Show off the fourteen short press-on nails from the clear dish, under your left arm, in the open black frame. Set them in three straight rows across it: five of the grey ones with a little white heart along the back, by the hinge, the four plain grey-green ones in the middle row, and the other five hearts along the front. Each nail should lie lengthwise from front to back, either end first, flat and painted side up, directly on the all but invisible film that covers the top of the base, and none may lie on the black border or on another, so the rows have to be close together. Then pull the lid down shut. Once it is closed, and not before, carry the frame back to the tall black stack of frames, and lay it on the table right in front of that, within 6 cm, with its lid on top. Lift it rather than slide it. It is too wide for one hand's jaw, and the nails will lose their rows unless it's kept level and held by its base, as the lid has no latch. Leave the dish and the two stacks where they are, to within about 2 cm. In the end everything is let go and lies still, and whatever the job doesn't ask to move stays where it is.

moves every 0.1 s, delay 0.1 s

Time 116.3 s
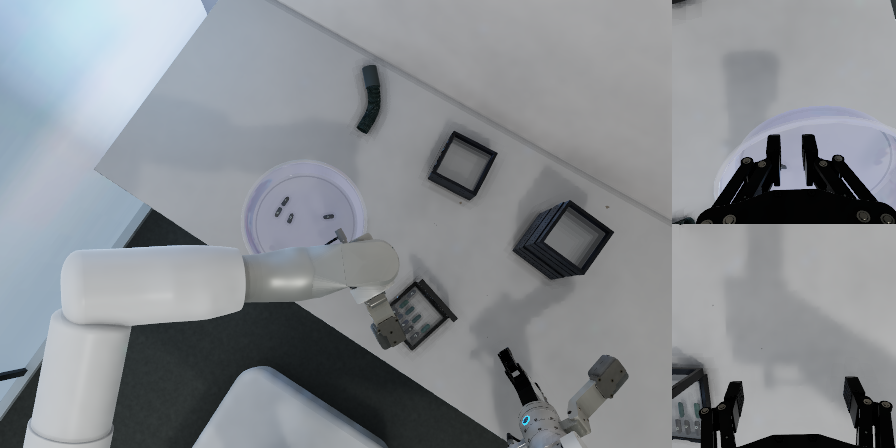C583 R576765225509592537563523426073e583710121 L506771269496600505414499449016e437673254

L489501515499481499500
L491502516499481499500e497498500
L492502516499481499500e498498500
L491502519500481500500
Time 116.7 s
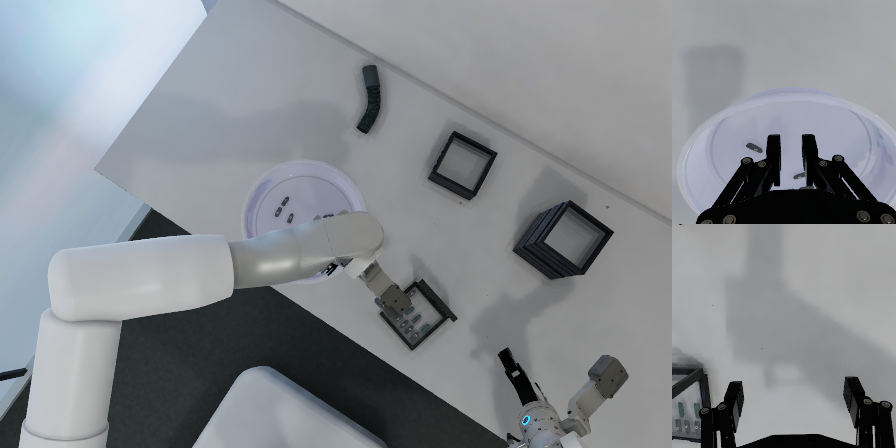C583 R576765225509592537563523426073e583710121 L502771275496600502432499427016e434674255

L492503517499481499500
L493505517499481499500
L495506517500481499500
L496508516500481499500
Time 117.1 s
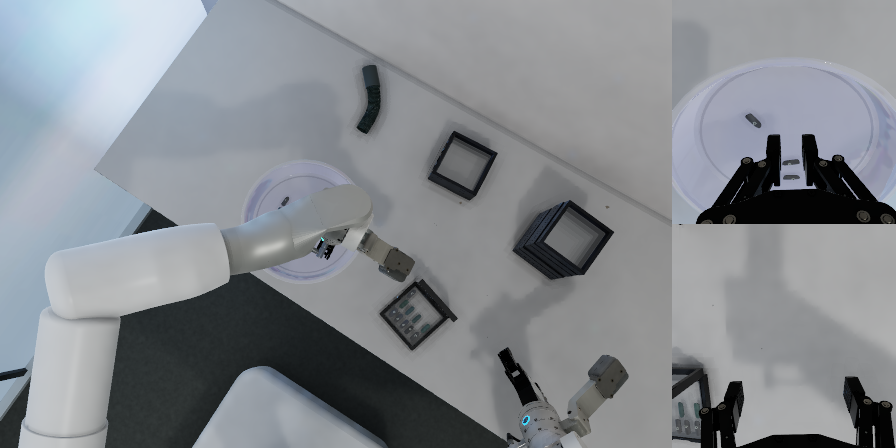C583 R576765225509592537563523426073e583710121 L499773282497600501455499411016e433676255

L496509515499481499500
L497511514499480499500
L498513513500480499500
L499509507500489499500
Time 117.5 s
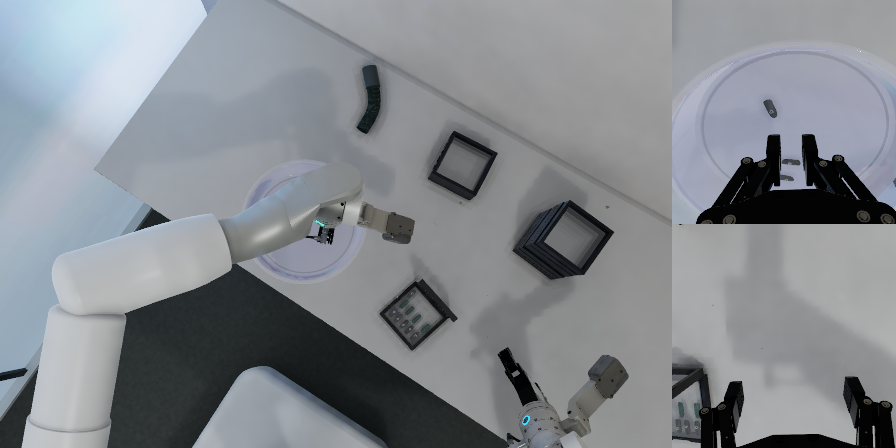C583 R576765225509592537563523426073e583710121 L498776289498600500482500402016e433681256

L500509504499491499500
L500510505499488499500e504507499
L500512504499489499500e504507499
L500507502500495500500
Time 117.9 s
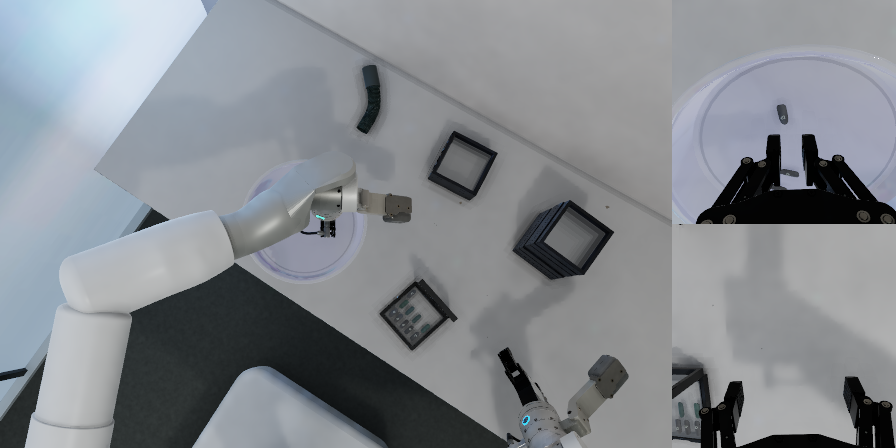C583 R576765225509592537563523426073e583710121 L498780291499600499499499400016e434685256

L500506500500495500500
L502507500500493500500
L501509500500492499500
L502509499500493499500
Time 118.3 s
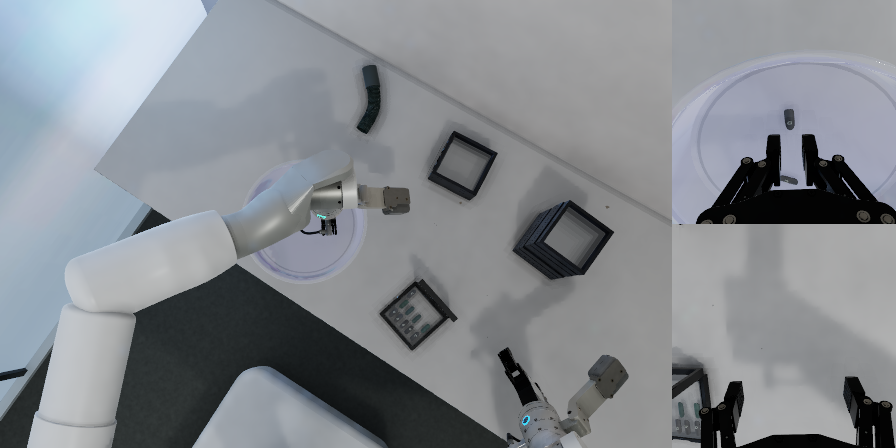C583 R576765225509592537563523426073e583710121 L498782292499600500508500400016e435687256

L500508499499493499500e503502499
L500505499499495500500e505497499
L499501502
hold
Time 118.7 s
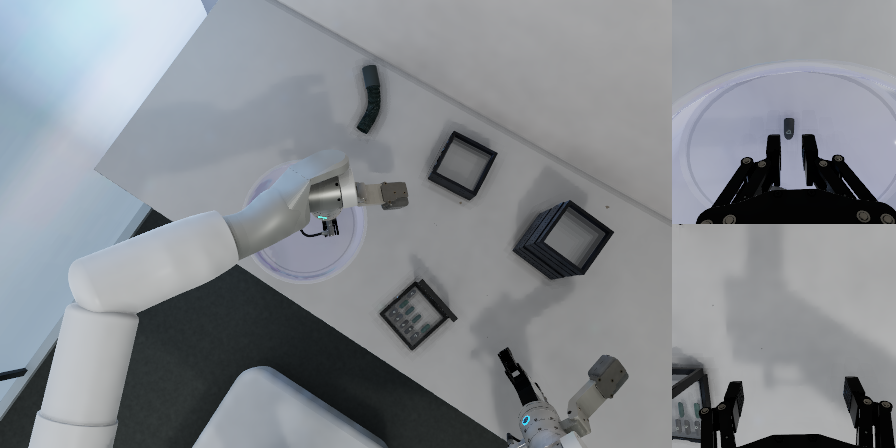C583 R576765225509592537563523426073e583710121 L498785292500600499517499401016e435688256

hold
hold
L502505501500502500500
L503511501500503500500
L501512499
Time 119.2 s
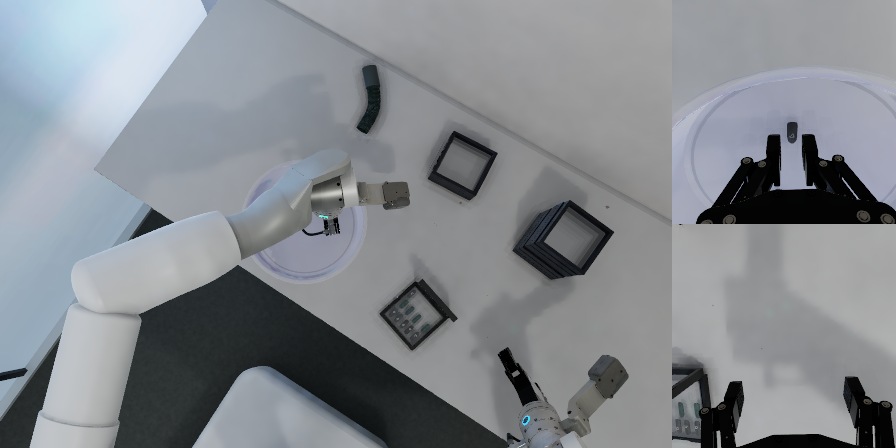C583 R576765225509592537563523426073e583710121 L498786293500600499515499401016e436688255

L499509498
L499507498
L498508498e503497499
L499506498500500500492e503496500
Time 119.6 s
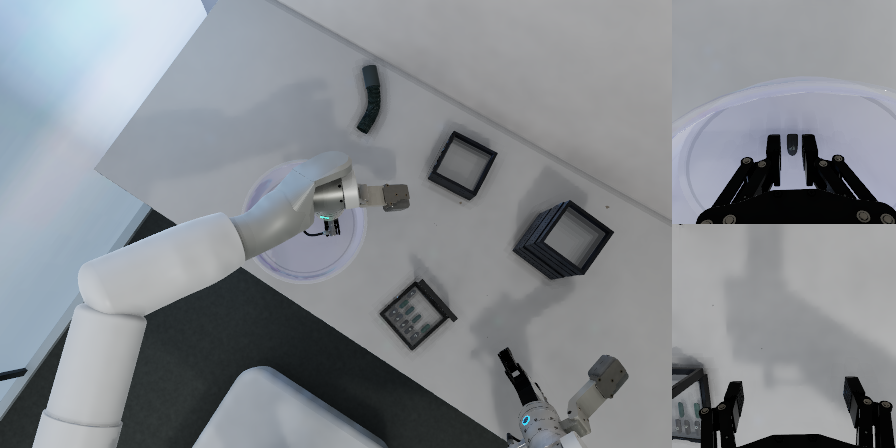C583 R576765225509592537563523426073e583710121 L499788293500600499515499401015e437690255

L498506498500501501492
L497505497
L497504498
L497504498
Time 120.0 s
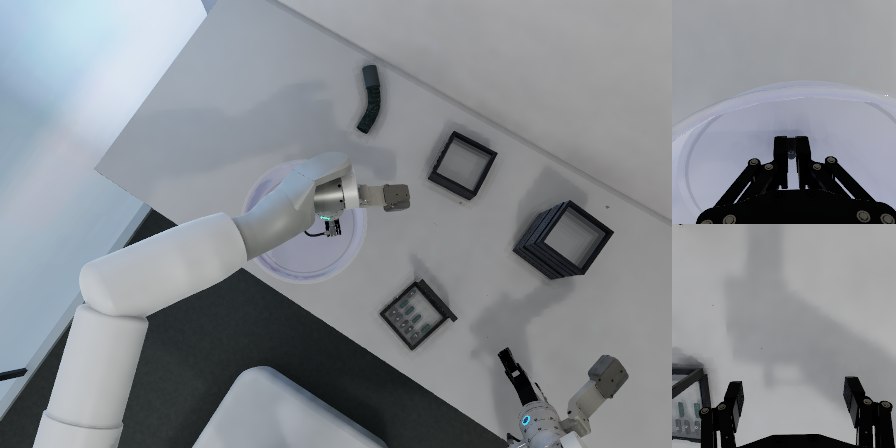C583 R576765225509592537563523426073e583710121 L499789292501600499514499401006e438688255

L497504498
L497498498
L497492497
L499485496500508500500
L501481496500516500500
L501480494500519501500
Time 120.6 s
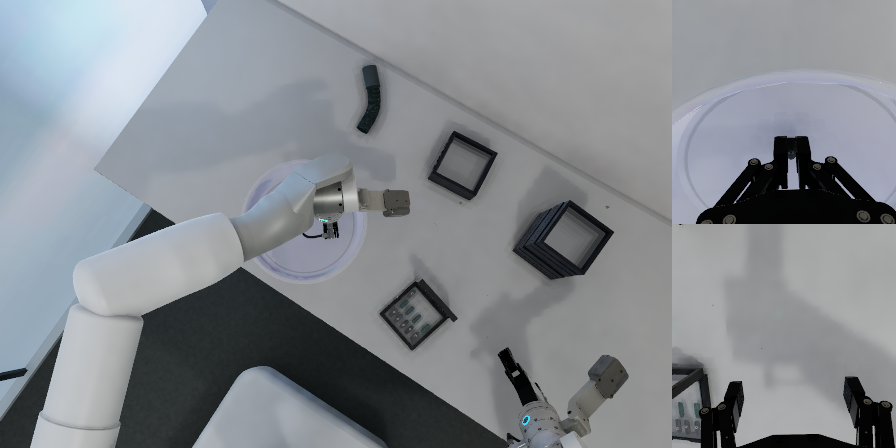C583 R576765225509592537563523426073e583710121 L498786291500600499506499400006e437685255

L502481492500519501500
L504483489500519501500
L504484488501519501500
L505486486501519501500
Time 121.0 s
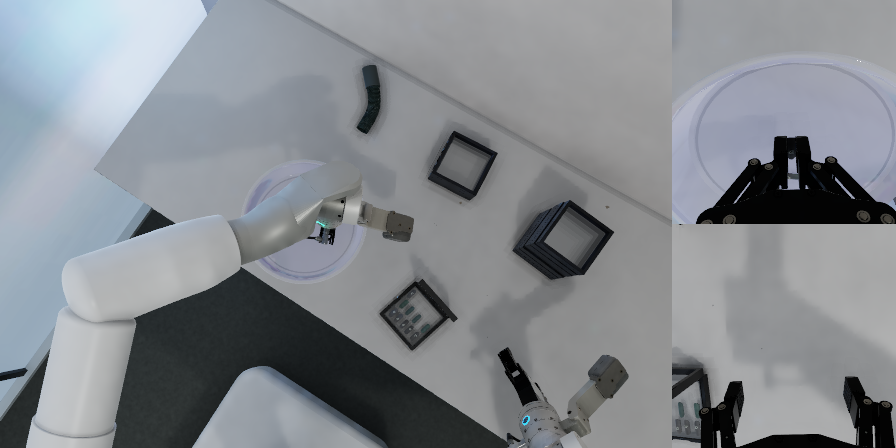C583 R576765225509592537563523426073e583710121 L499779287498600499478499402006e437677255

L505487485500519501500
L506489484500519501500e496495500
L506489484500519501500e495497501
L508492481499519500500
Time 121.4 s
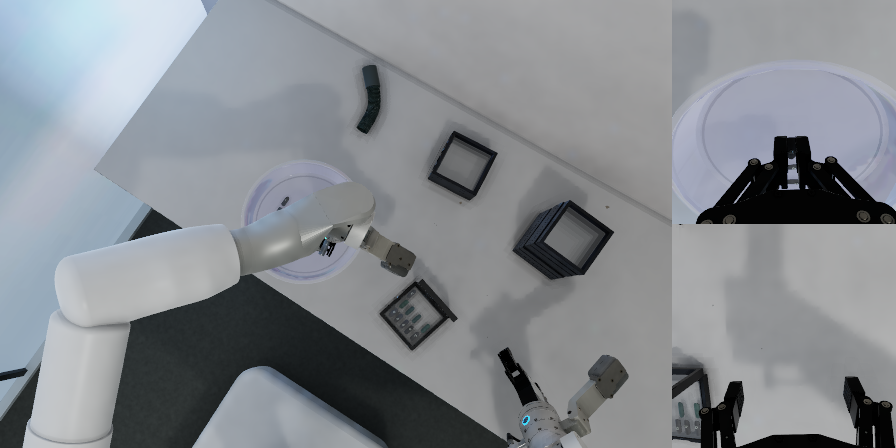C583 R576765225509592537563523426073e583710121 L500774282496600502451499413006e437673254

L508492483500519500500
L509493483500519500500
L509494483501519501500
L509495483501519501500
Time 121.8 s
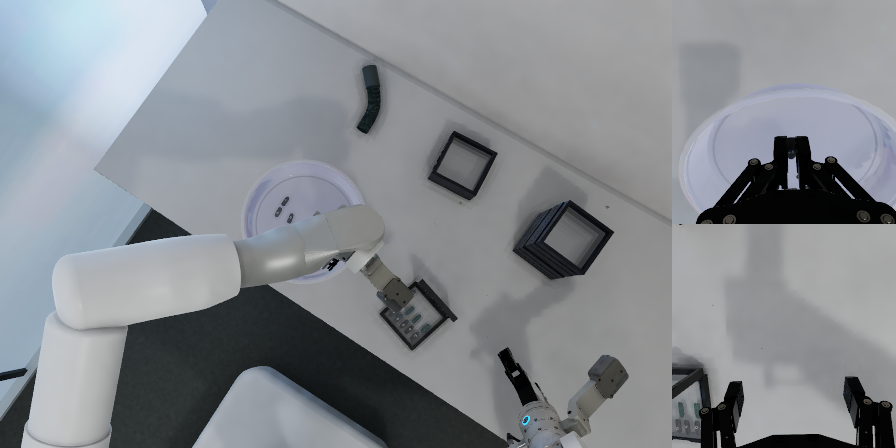C583 R576765225509592537563523426073e583710121 L503772275496600503429499430006e437670253

L510495482500519501500e504497498
L510496484501519501500e504499499
L512498482500519500500
L512499482500520500500
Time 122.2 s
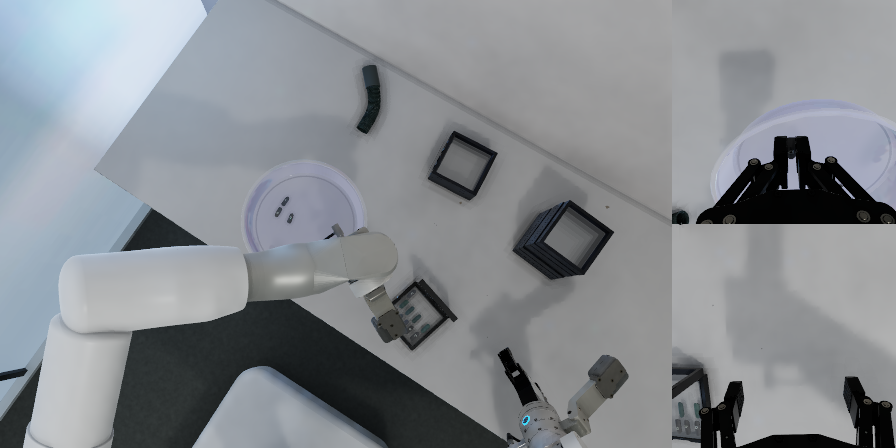C583 R576765225509592537563523426073e583710121 L507771269496600505412499452006e440668252

L513497484501519500500
L514498485501519500500
L514499485501520500500
L515500486501519500500
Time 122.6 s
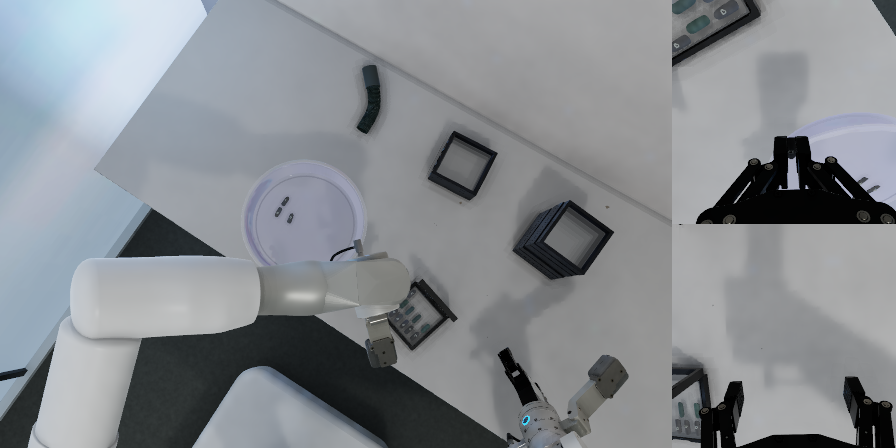C583 R576765225509592537563523426073e583710121 L512771262498600507402499479006e443667251

L515500487501519500500
L516501488501519500500
L516502488501519500500
L516504489501519500500
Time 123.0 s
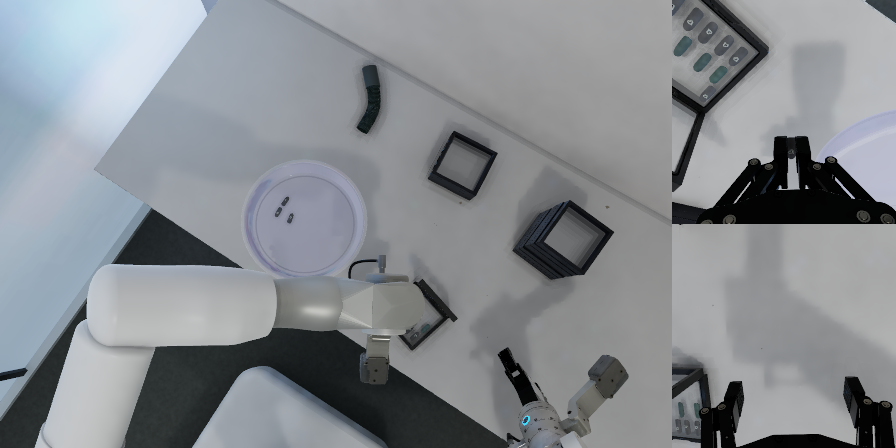C583 R576765225509592537563523426073e583710121 L518771257500600508400499507006e448667249

L516504490501519500500
L517505491501518500500e508511499
L517506492501518499500e508514500
L517507491500518499500
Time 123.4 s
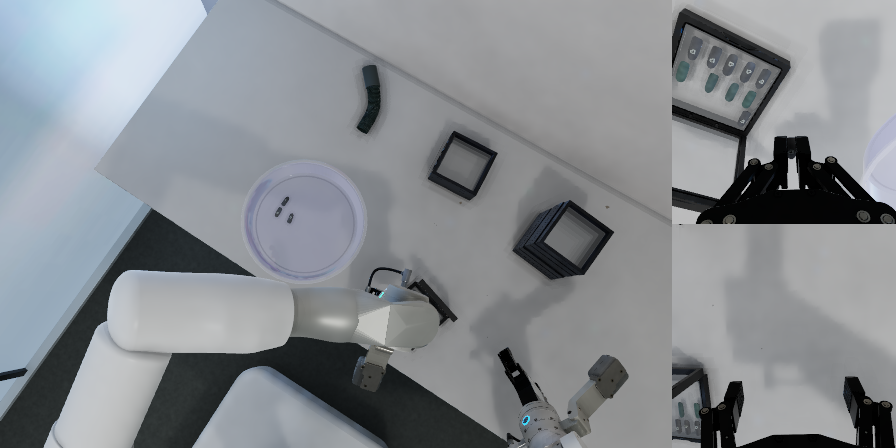C583 R576765225509592537563523426073e583710121 L524773254502599510406499535006e452670247

L518507493500519499500
L518508495500519499500
L516509497501518500500e509517498
L510505499501510500500e503516501
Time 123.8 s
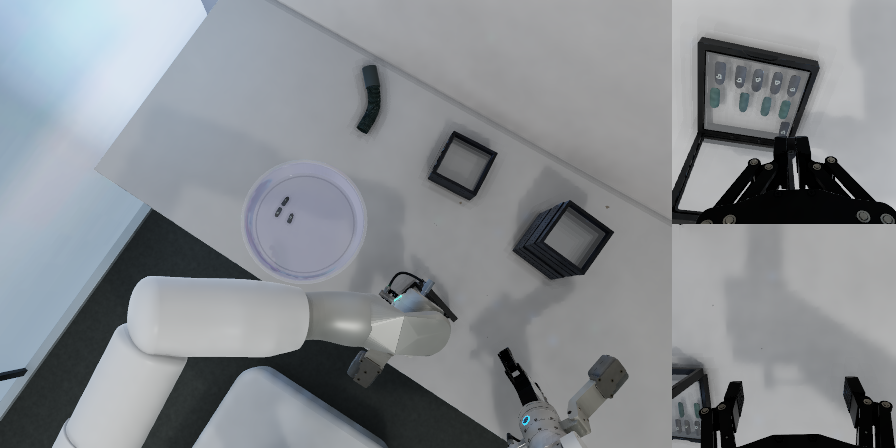C583 R576765225509592537563523426073e583710121 L531776253506599510420499560006e456673246

L509506497499509499500
L509507501500512499500
L509507501500511500500
L505504500500506500500
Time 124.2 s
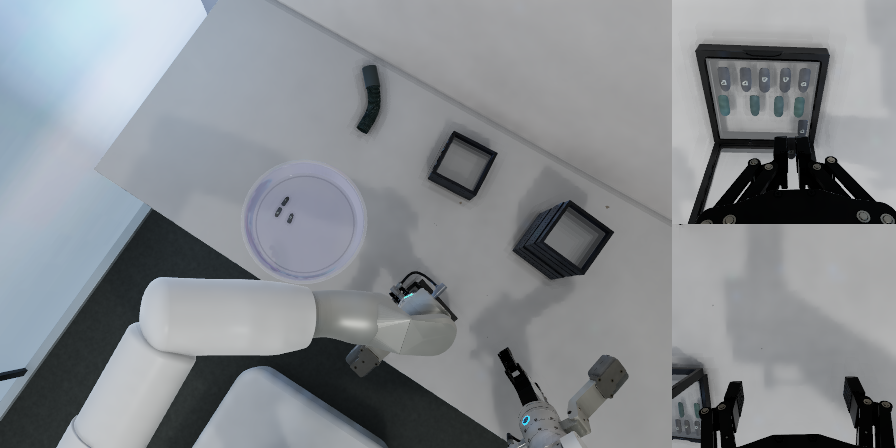C583 R576765225509592537563523426073e583710121 L535779253508599509431499573006e458679246

L504503501e499513502
L504505502e499516502
L505506501
L505505502
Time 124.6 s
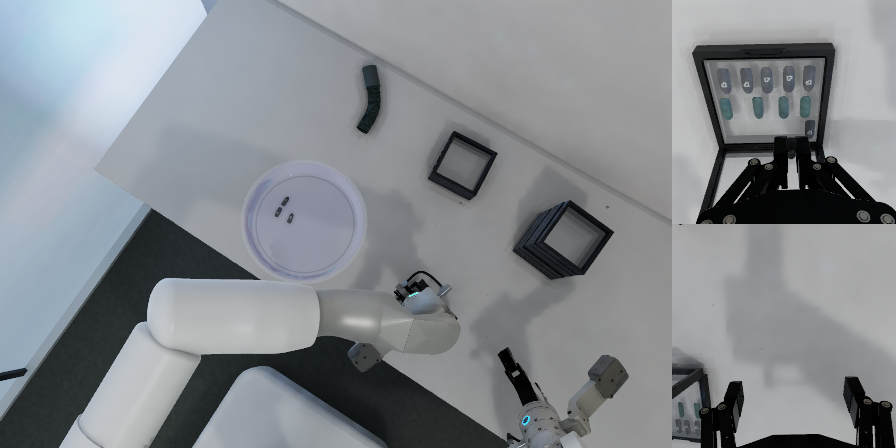C583 R576765225509592537563523426073e583710121 L536781253509599509434499575006e459683246

L506504501
L504503500
L502501500e499509501
Le498508501
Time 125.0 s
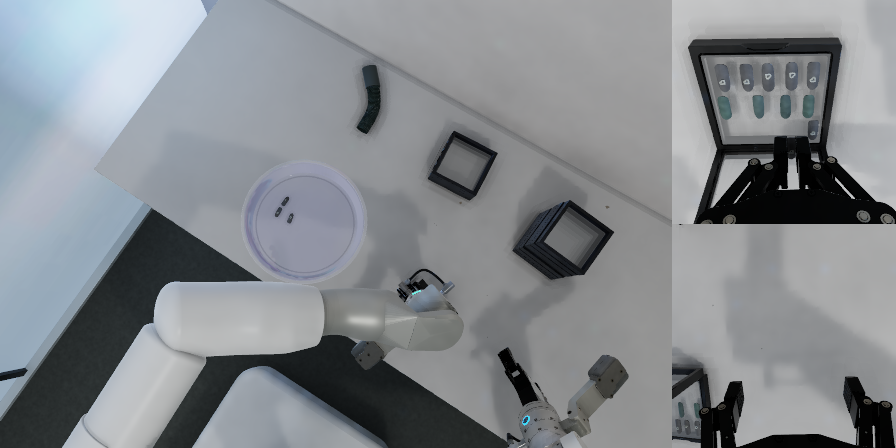C583 R576765225509592537563523426073e583710121 L538783254509599509434499575006e460685245

hold
L500499502
L500499502
L500499502
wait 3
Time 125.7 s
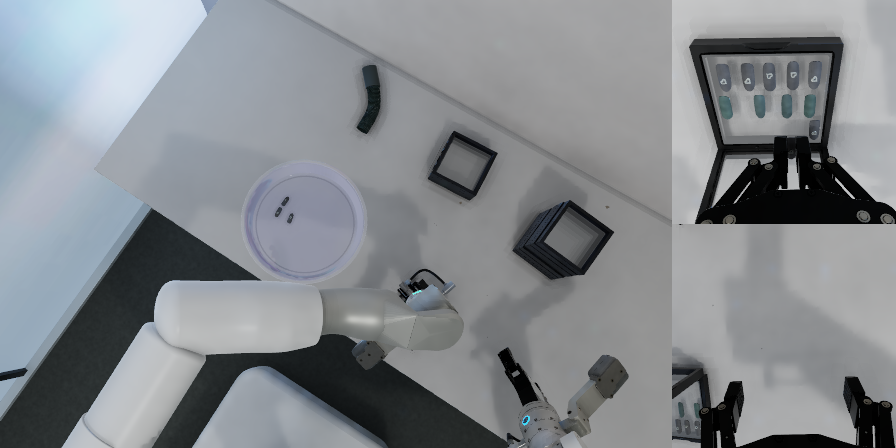C583 R576765225509592537563523426073e583710121 L538783254509599509434499575006e459686246

hold
L498504499
L496508497
L497508496
L499506497
L500503499500500500505e499508501
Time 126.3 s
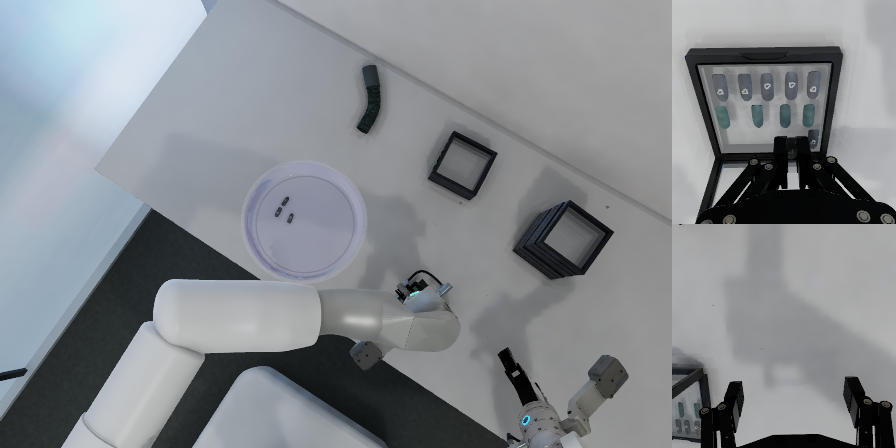C583 R576765225509592537563523426073e583710121 L537785253509599509434499575006e459687246

L500502499500500500505e499507501
L500501498
hold
hold
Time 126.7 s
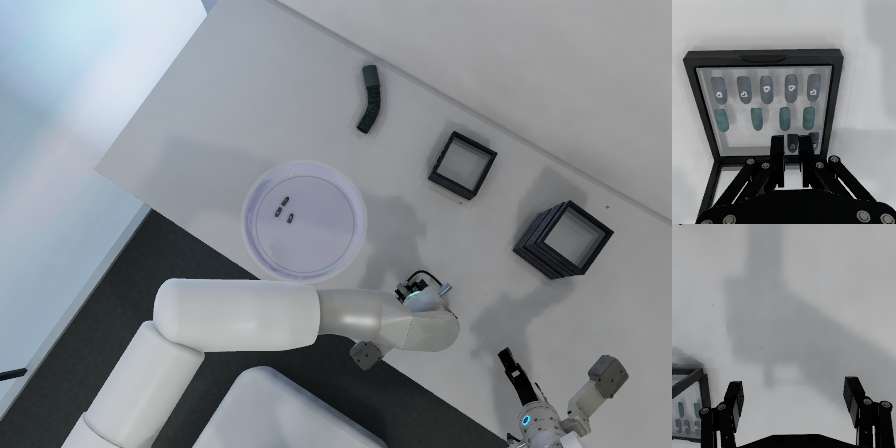C583 R576765225509592537563523426073e583710121 L537785253509599509434499575011e458689246

hold
L497495499
L495490499
L485483506
L477479511
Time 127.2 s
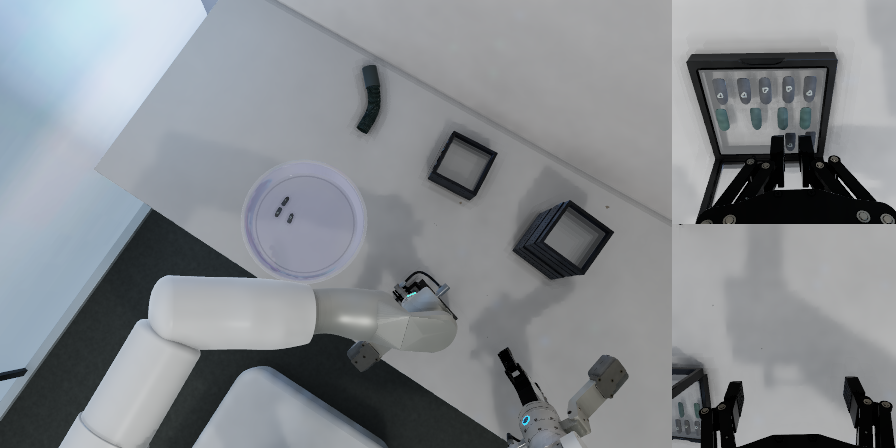C583 R576765225509592537563523426073e583710121 L535783253509599508434499575011e456687248

L472481518500497501506
L472485519499495501506e471494512
L471488520499494501500e471495511
L482493511499496500500
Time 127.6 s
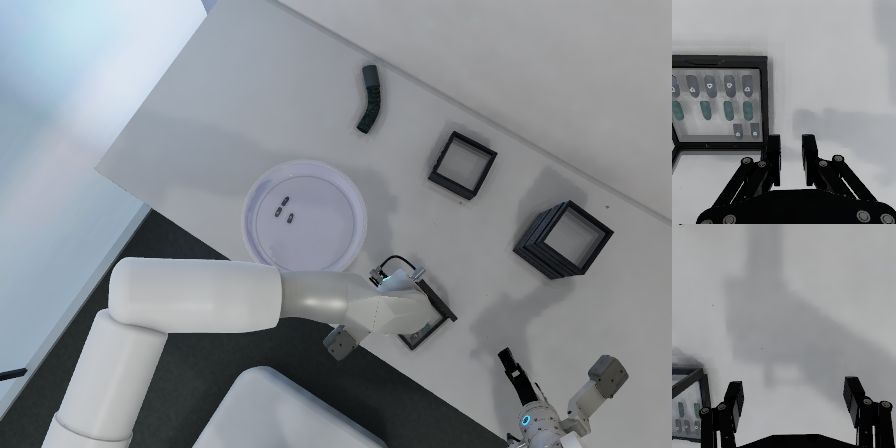C583 R576765225509592537563523426073e583710121 L524776259507599508430499572016e446683252

L482494513500496500500
L475494517500495501500
L469493523500494502500
L482495514500496501500
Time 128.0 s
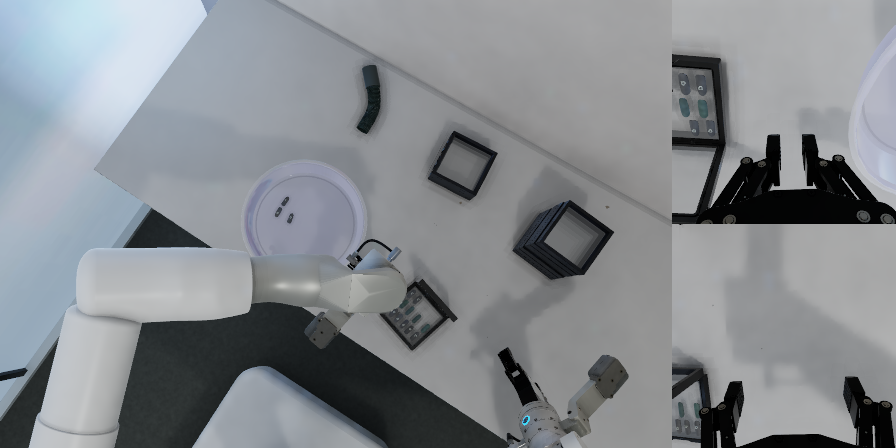C583 R576765225509592537563523426073e583710121 L515774265506600507426499567016e437681255

L482497514499496501500
L475497517499495501500
L469497524499494501500
L481498514500496501500
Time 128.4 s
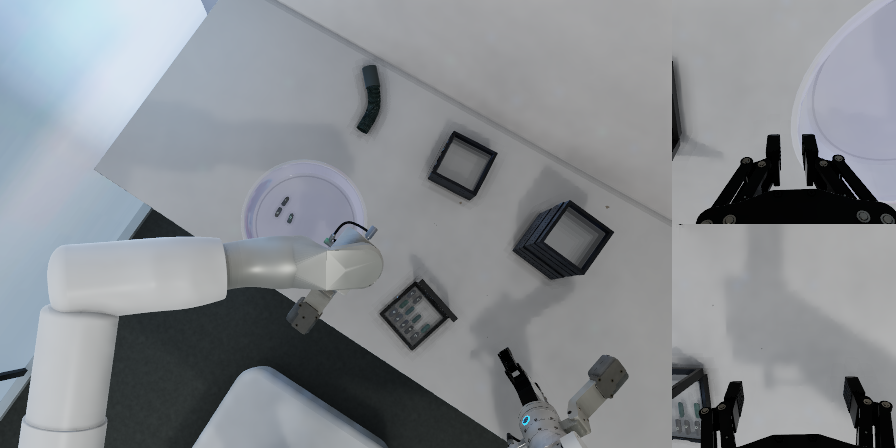C583 R576765225509592537563523426073e583710121 L506772272504600506421499562016e430679256

L482499514500496500500
L476500518499495501500
L469501524499493501500e481496501
L481500515499496501500
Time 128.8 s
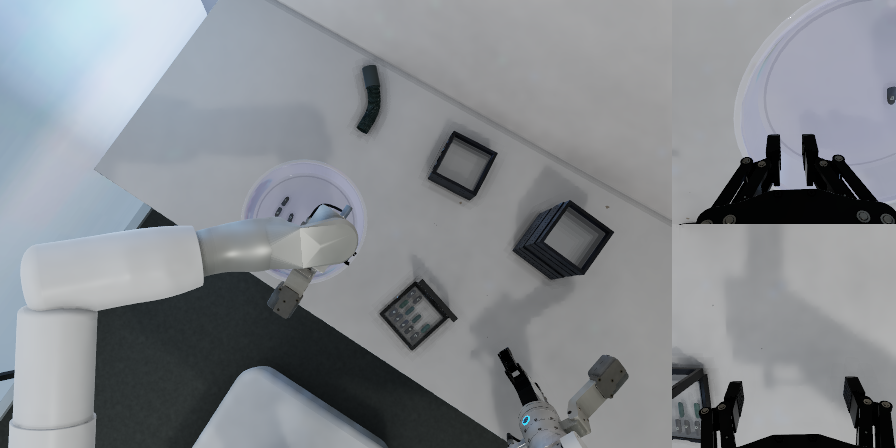C583 R576765225509592537563523426073e583710121 L497772278503600505417499556016e424679257

L481503515499496501500
L477507518499495500500
L472509522499494501500
L482506513499496501500
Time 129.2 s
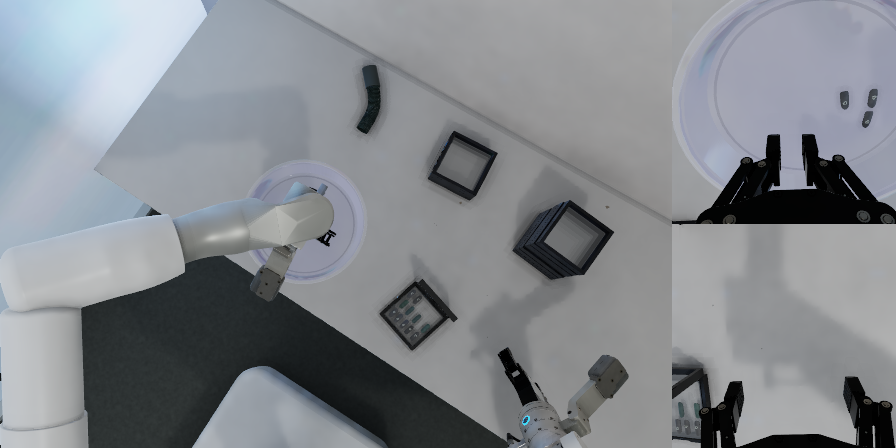C583 R576765225509592537563523426073e583710121 L488774285502600504414500551016e419679257

L487510510500496501500
L488514508499496501500
L487514508499495501500
L490511507499496500500
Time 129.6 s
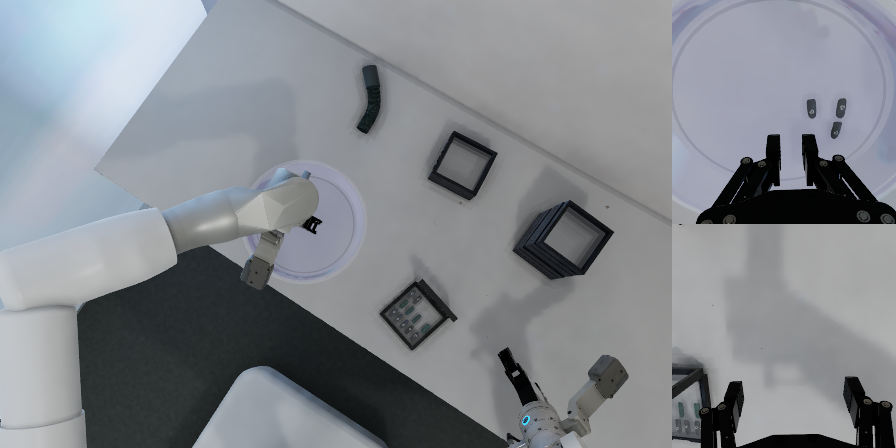C583 R576765225509592537563523426073e583710121 L483778290500600503411499546016e417681257

L492509506
L495506503
L497506501499497501500
L498508501499496501500
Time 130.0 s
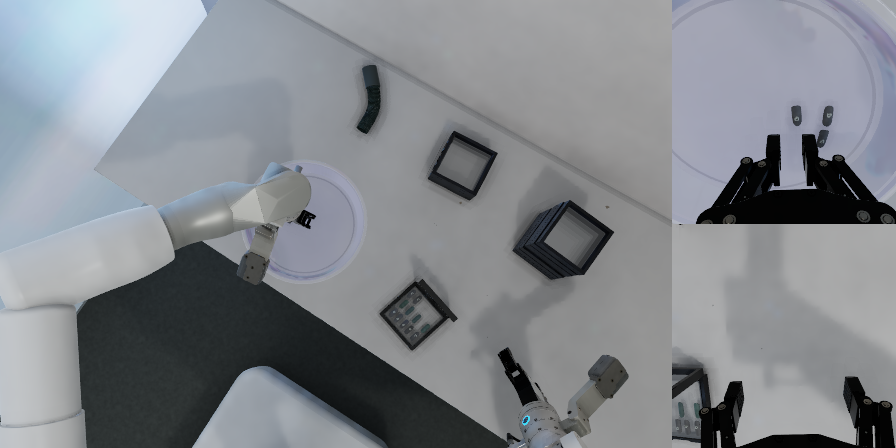C583 R576765225509592537563523426073e583710121 L480781291501600502410500543016e416683257

L498509501500497501500
L499508500499497501500
L499508500499497501500
L499506500
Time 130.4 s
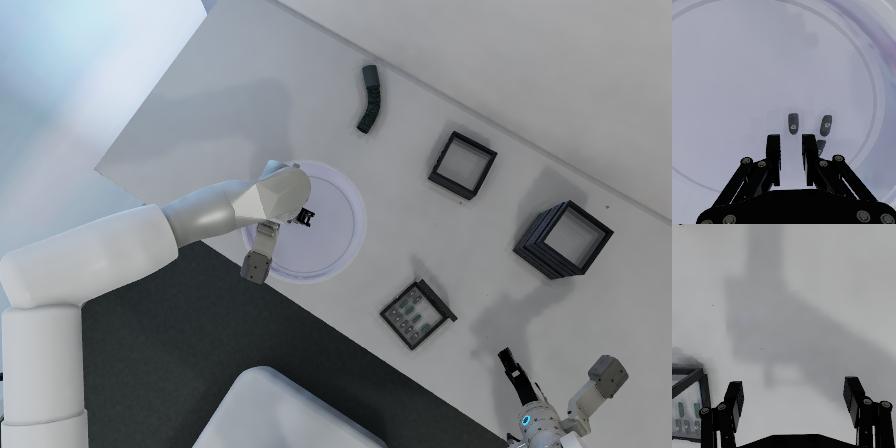C583 R576765225509592537563523426073e583710121 L480784292500600500407500538016e417684257

L499503499
hold
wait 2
L499506499500499500500
L498511498500498500500
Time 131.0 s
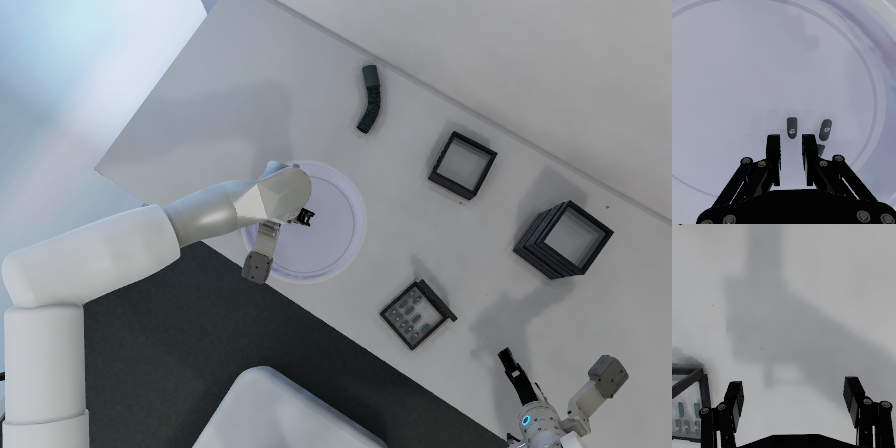C583 R576765225509592537563523426073e583710121 L479785292499600501407499537016e417685257

L498511498
L499508499
L500506500
L499507499
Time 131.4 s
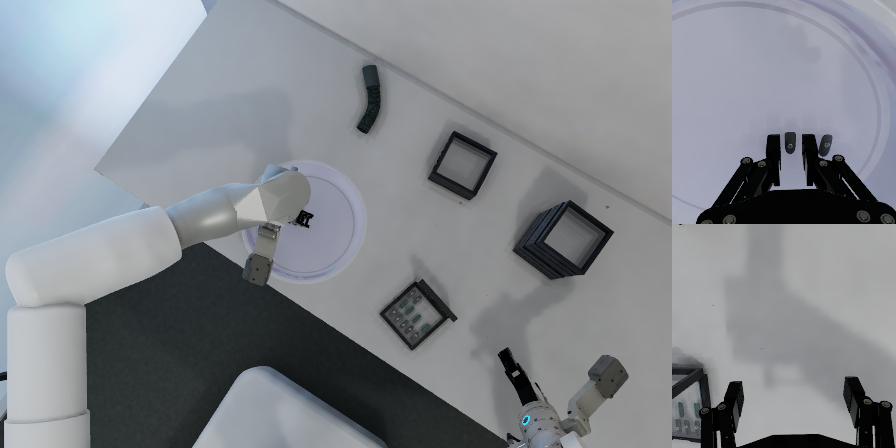C583 R576765225509592537563523426073e583710121 L479788292499600501406499535016e417686257

L498507498500500500491
L498506497499500501491
L497505497
L497504498
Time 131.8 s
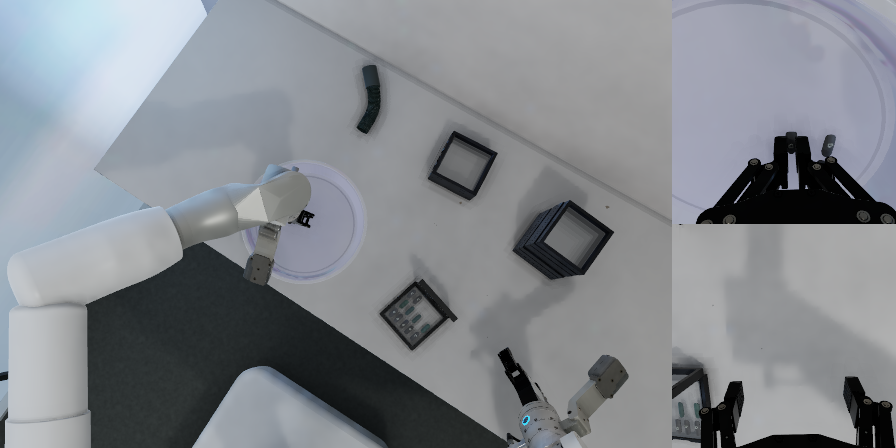C583 R576765225509592537563523426073e583710121 L479789292500600501406500535006e418687257

L497504498
L497504498
L498498498500500500508
L499492497
L506480494501504500500
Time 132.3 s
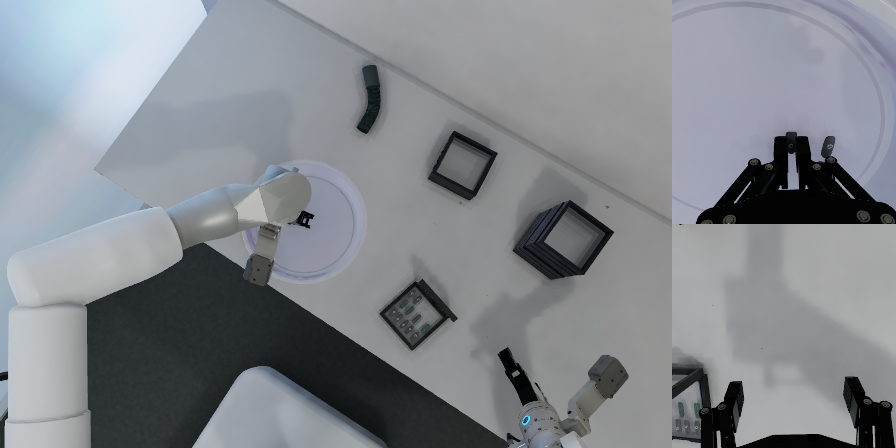C583 R576765225509592537563523426073e583710121 L479788291499600500407499536006e418686257

L513471492502507499500
L522473487502508498500
L526478484502508498500
L527482482501507499500
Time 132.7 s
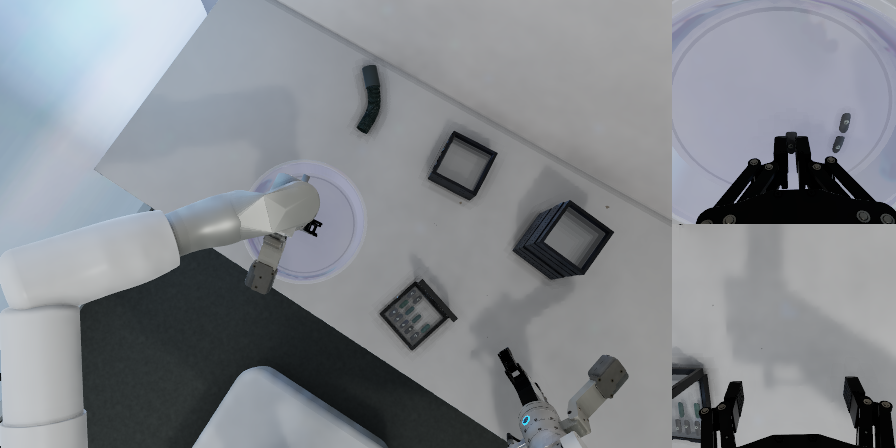C583 R576765225509592537563523426073e583710121 L485779287500600503410499544006e418682257

L528485482501507499500
L530488481502507499500
L529490481502507499500
L529491480501507499500
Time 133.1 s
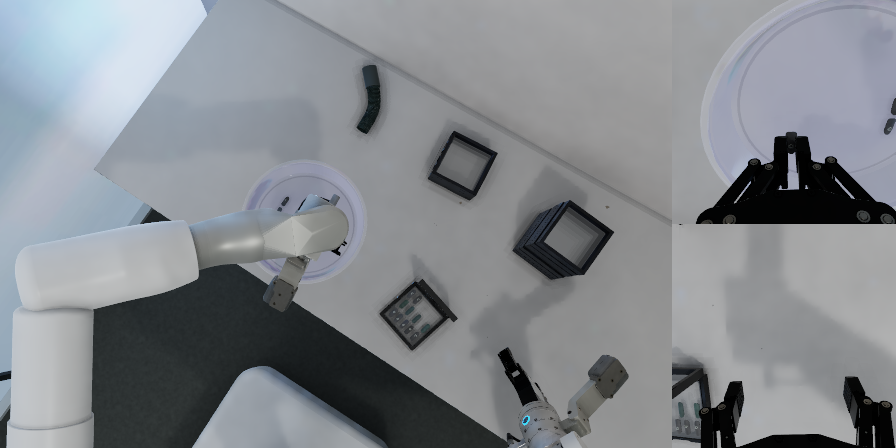C583 R576765225509592537563523426073e583710121 L495774280501600504414499552006e424679257

L530493480501507498500
L530494481502507498500
L530495479502507499500
L531497477501507499500
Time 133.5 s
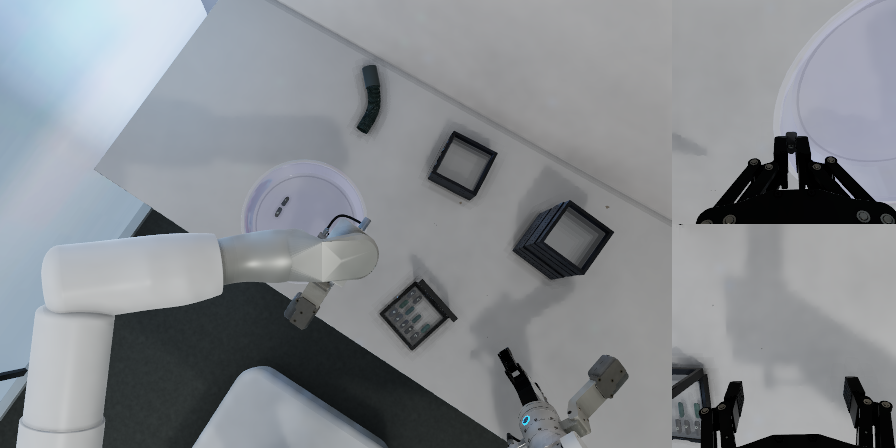C583 R576765225509592537563523426073e583710121 L507772272503600506420499559006e431678256

L529498479501506499500
L529499480501506499500
L530500479501507498500
L529501479501507498500
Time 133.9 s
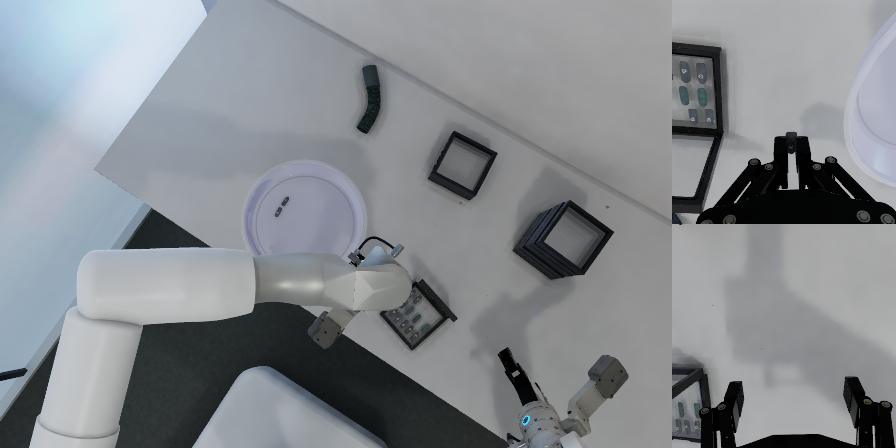C583 R576765225509592537563523426073e583710121 L518771264505600508425499566006e441679254

L529504479501507499500e525501491
L530507479501507499500e527504489
L527508480501507499500
L522511483500504499500
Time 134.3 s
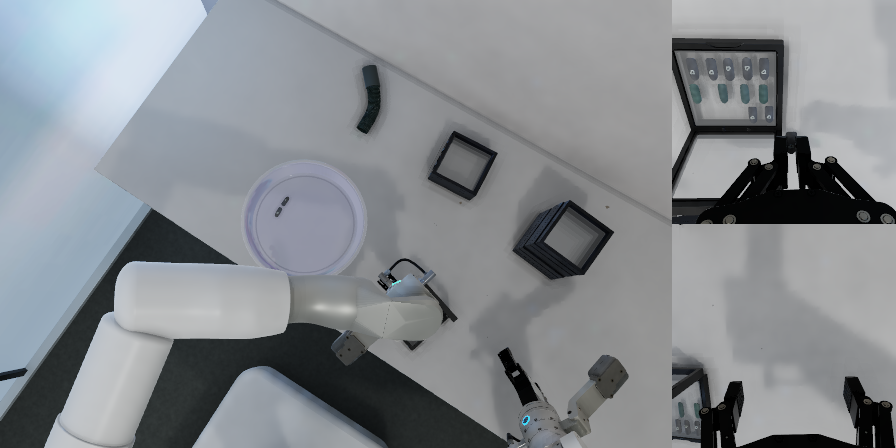C583 R576765225509592537563523426073e583710121 L530773256508599509432499573006e450680250

L518511488
L515511491
L512509493
L510507493
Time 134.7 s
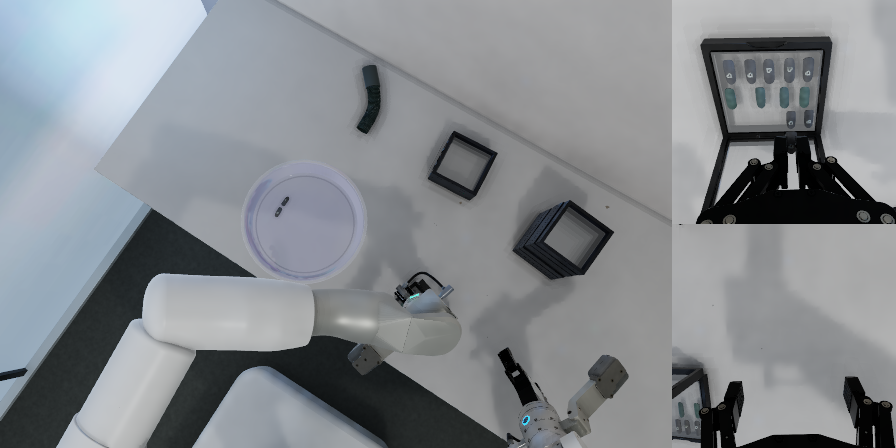C583 R576765225509592537563523426073e583710121 L537778252508599509434499575006e457684247

L506504496e503511498
L504504498e501512500
L503506499
L503507501
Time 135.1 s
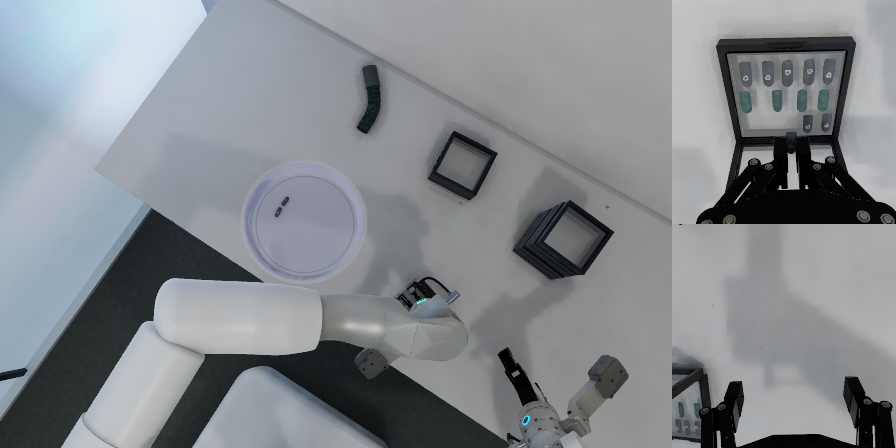C583 R576765225509592537563523426073e583710121 L539780251508599509434499575006e459687246

L504506499
L503507499
L502505500
L501502499
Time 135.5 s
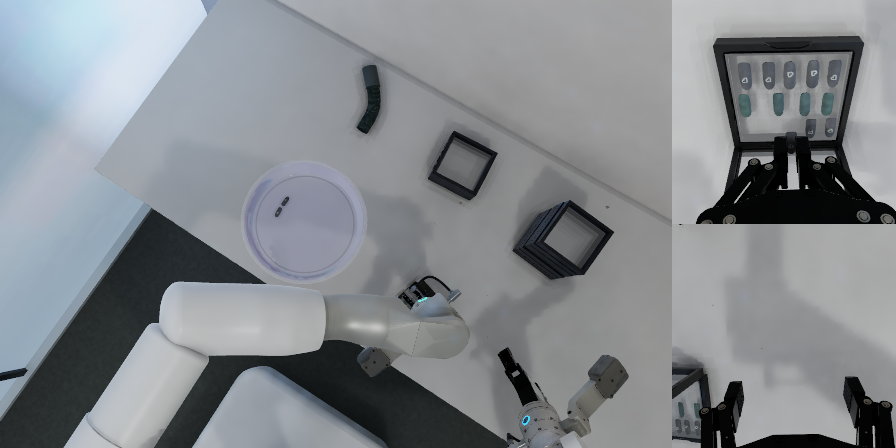C583 R576765225509592537563523426073e583710121 L540782251509599509434499575006e460689245

Le499506500
Le499505500
hold
hold
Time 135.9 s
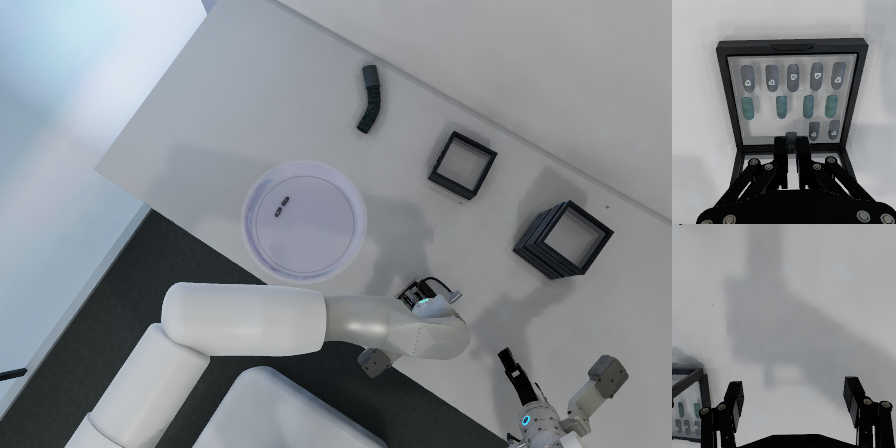C583 R576765225509592537563523426073e583710121 L540783250509599509434499575006e460691245

hold
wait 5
L501504501
L501508502
L502507499
